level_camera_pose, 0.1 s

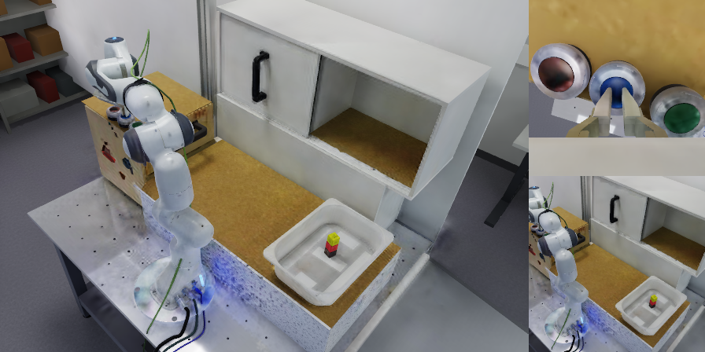R -525 1005 1557, -4 100 7, 91 7 -40, 12. Camera 1269, 3 65 76, 100 -5 0
R369751639496600507591507460012

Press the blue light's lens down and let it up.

R370741638496600507591507460055
